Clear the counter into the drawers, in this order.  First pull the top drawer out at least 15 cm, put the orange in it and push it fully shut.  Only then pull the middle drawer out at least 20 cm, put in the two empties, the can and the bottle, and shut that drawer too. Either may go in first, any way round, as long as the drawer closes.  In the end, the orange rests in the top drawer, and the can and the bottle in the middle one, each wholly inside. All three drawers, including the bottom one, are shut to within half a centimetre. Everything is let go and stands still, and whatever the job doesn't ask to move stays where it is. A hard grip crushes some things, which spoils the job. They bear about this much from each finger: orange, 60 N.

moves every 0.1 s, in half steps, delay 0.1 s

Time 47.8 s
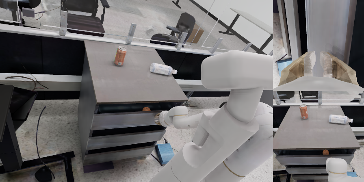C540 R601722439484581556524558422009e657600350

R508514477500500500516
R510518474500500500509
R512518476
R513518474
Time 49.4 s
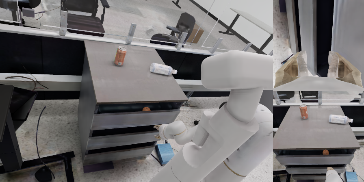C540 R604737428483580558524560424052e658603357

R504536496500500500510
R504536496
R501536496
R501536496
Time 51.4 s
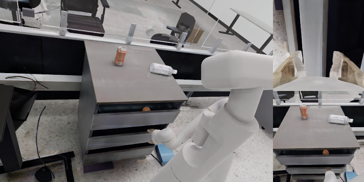C540 R602764437483579559523561424062e663628400

R495526514
R498522511
R498524511
R496524513
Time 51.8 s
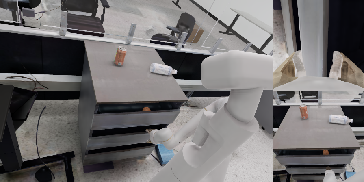C540 R601768439483579559523561424062e662632405

R495524511
R496522510
R497520509
R499518507
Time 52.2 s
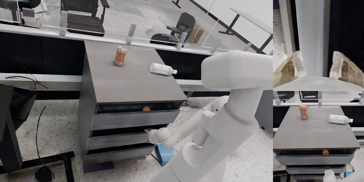C540 R600772442483579559522561424062e662637409

R499516507
R499514507
R497512506
R499510504
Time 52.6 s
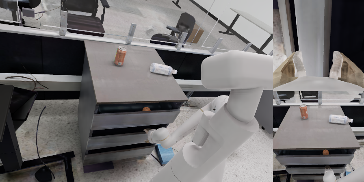C540 R599774444483579559522561424062e662639412

R500508503
R500508503
R499510504
R499510504
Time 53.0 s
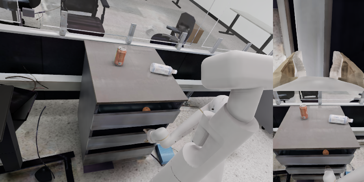C540 R599776445483579559522561424062e661641414

R500510503
R500510503
R499510504
R499508504
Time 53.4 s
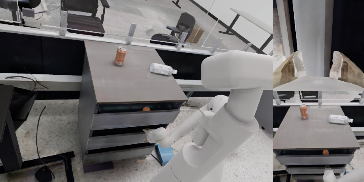C540 R599777446483579559522561424062e661643415

R499508504
R500510503
R499510501
R500506500
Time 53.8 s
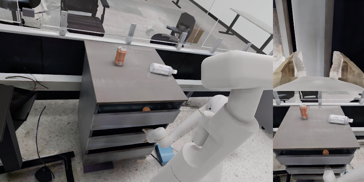C540 R599779447483579559522561424062e661644416

hold
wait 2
R502500489
R506502479
R506502473
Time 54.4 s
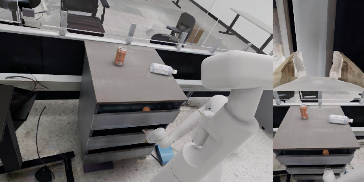C540 R599779446483579559523561424062e661645417

R509500473
R512502467497500497500
R513504463494500497500
R510504474
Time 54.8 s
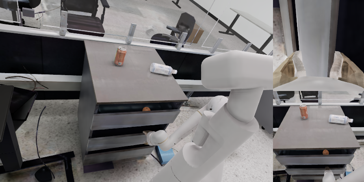C540 R600779441484579559523561424063e662644416

R510504474493500496500
R512504467487502493500
R514504461486500492500
R514504461486500492500
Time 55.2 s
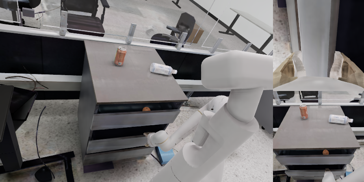C540 R601778437487583554525556421064e661642414

R514506461486500492500
R509506473491500495500
R510506471491500495500
R512504467489500495500
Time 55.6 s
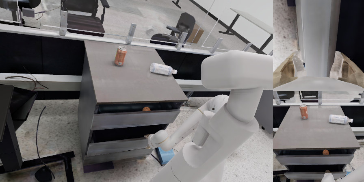C540 R603778432491587549526550417064e659639413

R513504460487500493500
R513504460487500493500
R513506463487500493500
R513504463490500493500
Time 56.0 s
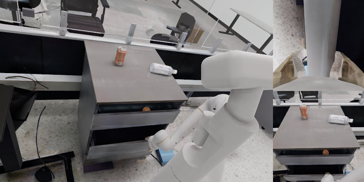C540 R605779426495590542528542414064e658637412

R512502464490500493500
R512502464489500495500
R512502464489502495500
R512502464490502493500
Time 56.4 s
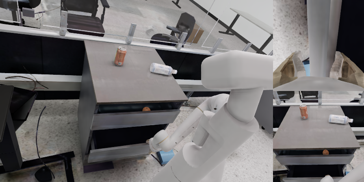C540 R607779420499593537528535411064e657635411

R512502464488500492500
R513502466488500492500
R512500467489500495500
R512500467489500495500
